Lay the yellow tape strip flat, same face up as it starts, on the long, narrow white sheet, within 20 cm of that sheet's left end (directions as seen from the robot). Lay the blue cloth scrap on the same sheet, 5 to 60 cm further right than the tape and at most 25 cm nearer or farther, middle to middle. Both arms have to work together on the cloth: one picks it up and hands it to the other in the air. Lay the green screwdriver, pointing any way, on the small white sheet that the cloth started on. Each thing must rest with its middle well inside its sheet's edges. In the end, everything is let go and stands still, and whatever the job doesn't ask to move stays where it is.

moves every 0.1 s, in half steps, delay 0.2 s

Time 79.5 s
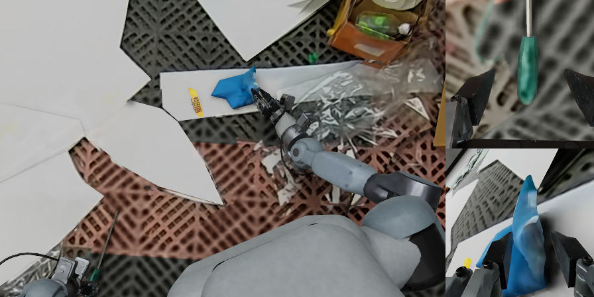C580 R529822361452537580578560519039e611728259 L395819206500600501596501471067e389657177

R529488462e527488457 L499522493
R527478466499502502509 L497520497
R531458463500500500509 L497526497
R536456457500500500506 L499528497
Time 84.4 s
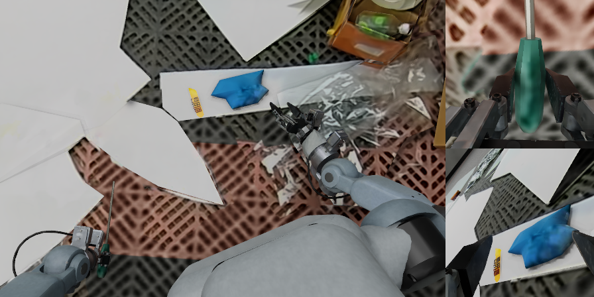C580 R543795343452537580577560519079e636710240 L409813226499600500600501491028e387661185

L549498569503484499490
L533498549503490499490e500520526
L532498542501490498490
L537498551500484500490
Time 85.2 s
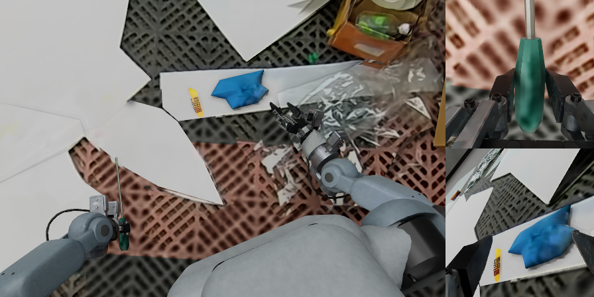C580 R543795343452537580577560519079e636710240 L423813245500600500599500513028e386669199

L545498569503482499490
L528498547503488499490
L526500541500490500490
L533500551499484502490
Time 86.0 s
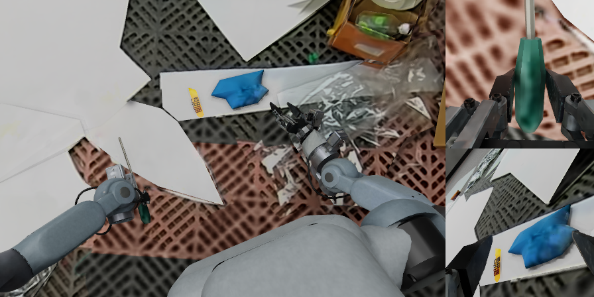C580 R543795343452537580577560519079e636710240 L436813265500600500594500534028e389678216

L545498567501482498490
L526498546500490500490
L524500545502488501490
L531504550499480502490
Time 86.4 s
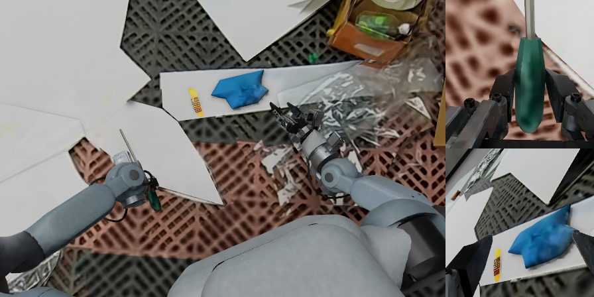C580 R543795343452537580577560519079e636710240 L442813274500600500590500544029e393682224

L544502566500480500490
L526500546502488501490e519528521
L518518538502492501490e523534518
L528536540500490500490
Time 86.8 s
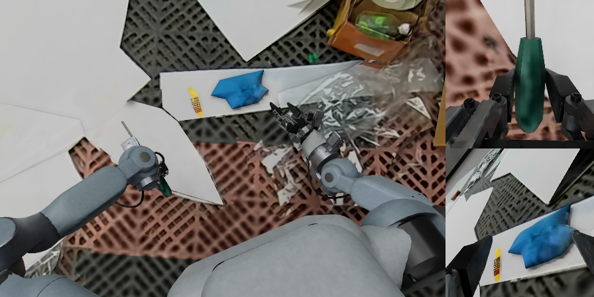C580 R543795343452537580577560519079e636710240 L449813284499600500584501554029e397686232

L535538550500488500490
L522542535500492500490
L507544518
L503540508
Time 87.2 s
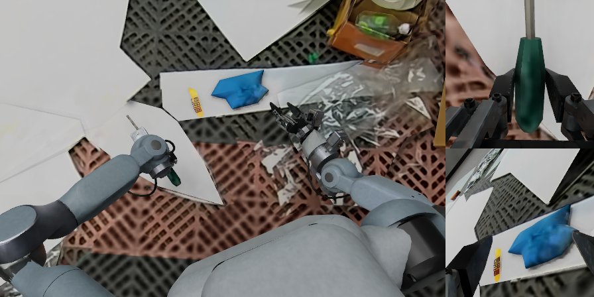C580 R543795343452537580577560519079e636710240 L455819292499600500580500559029e403693238

L506532507
L504526506
L501522503e512518498
L502518501e509516495
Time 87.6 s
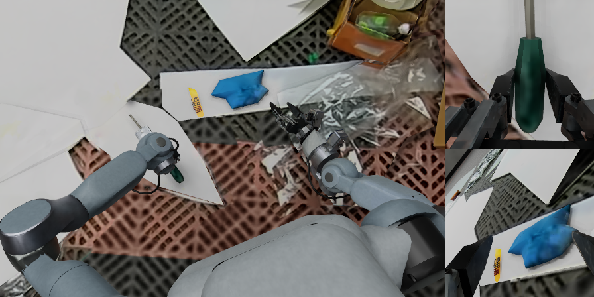C580 R543795343452537580577560519079e636710240 L456826295499600500580501560029e407698241

L504516502
L505514504
L503512503
L504514502
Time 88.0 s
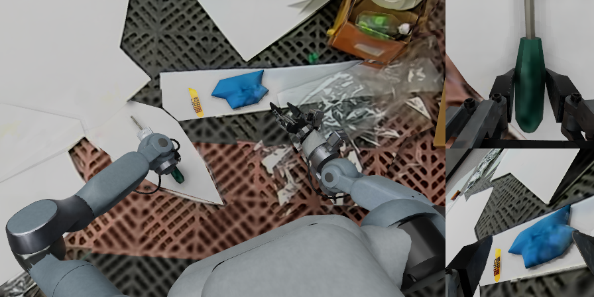C580 R543795343452537580577560519079e636710240 L455830295499600500580501560029e409700241

L504508502
hold
hold
hold
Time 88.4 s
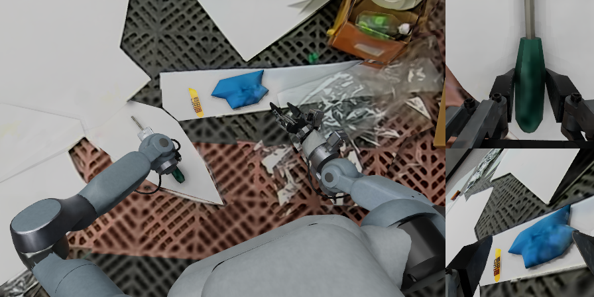C580 R543795343452537580577560519079e636710240 L456832295499600500580501561029e410701241

L502500501500502500528
L502500501500502500528
L499500502500500500523
L500500500500500500507
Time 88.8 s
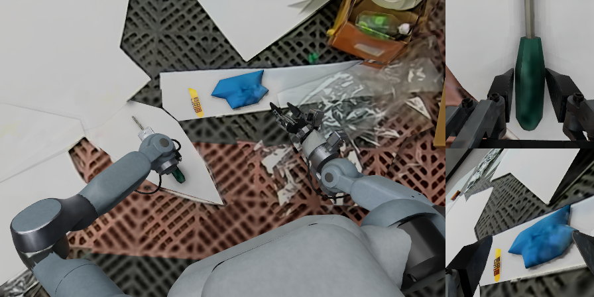C580 R543795343452537580577560519079e636710240 L456832295499600500580501560039e410701241

hold
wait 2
L500476500
L500452500
L501426498
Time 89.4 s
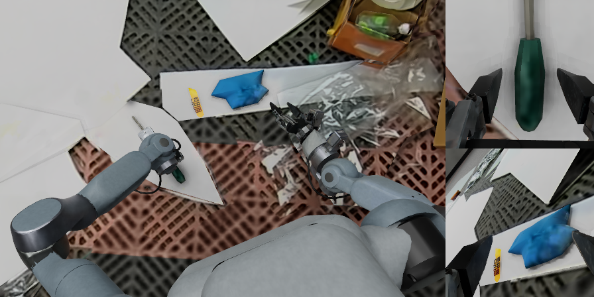C580 R543795343452537580577560519079e636710240 L456832295499600500580501560054e410701241

L501408494
L499410487501500498520
L497418481501500498520e464476457
L495422472501502498531e465478448
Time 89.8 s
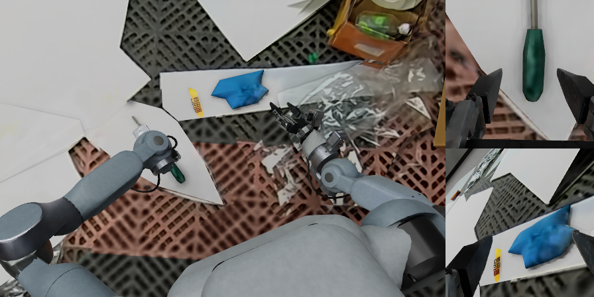C580 R543795343452537580577560519079e636710240 L454817293499600499580502560057e404694238

L494424467502502496521
L497436471501500498523
L496448479503500499513
L502472490501502498508
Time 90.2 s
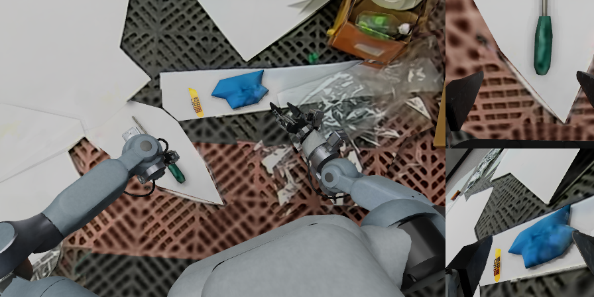C580 R543795343452537580577560519079e636710240 L452802287499600499580501560091e397689230

L500490496
hold
hold
hold
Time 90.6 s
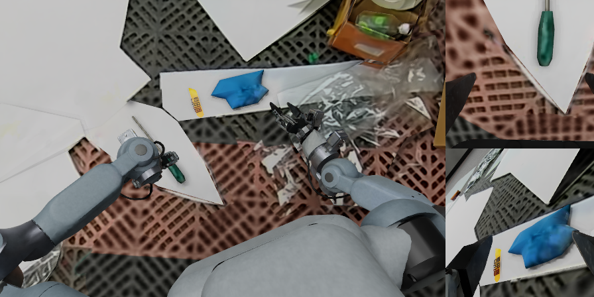C580 R543795343452537580577560519079e636710240 L452798285500600499580501560101e395686227

hold
hold
hold
hold
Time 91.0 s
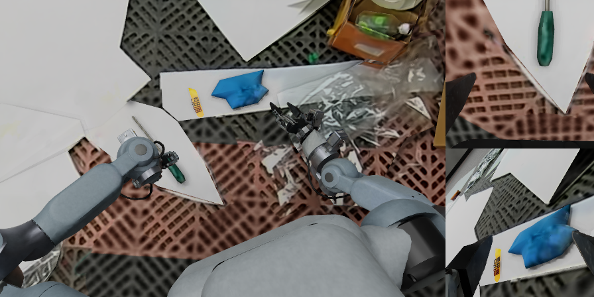C580 R543795343452537580577560519079e636710240 L452797285500600499580501560101e395686227

hold
hold
hold
hold
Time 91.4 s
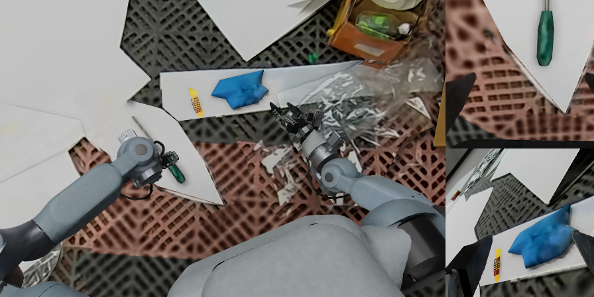C580 R543795343452537580577560519079e636710240 L452797285500600499580501560101e395686227

hold
hold
hold
hold
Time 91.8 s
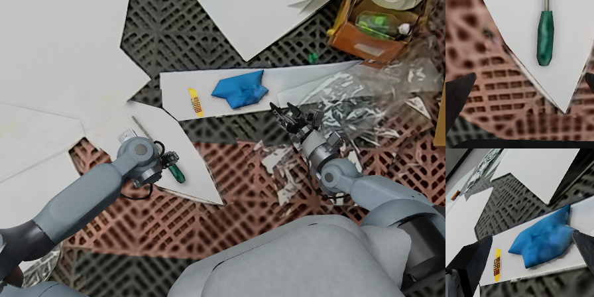C580 R543795343452537580577560519079e636710240 L452797285500600499580501560101e395686227

done
